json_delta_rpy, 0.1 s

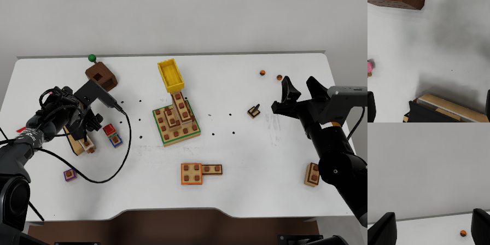R 346 -255 330, 98 9 -15, 6 -98 -17, 56. L 414 309 117, 48 15 -87, -56 -70 -43, 88. Camera -1 4 850, 44 0 -90, -2 -100 -1

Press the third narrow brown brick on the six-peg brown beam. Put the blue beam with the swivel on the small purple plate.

{"right": {"position": {"x": -3.9, "y": -6.6, "z": -5.7}, "rotation": {"roll": -0.9, "pitch": 1.3, "yaw": -0.7}, "grip": 0.57}, "left": {"position": {"x": -3.0, "y": -4.3, "z": -0.4}, "rotation": {"roll": -0.1, "pitch": 1.6, "yaw": -0.9}, "grip": 0.89}}
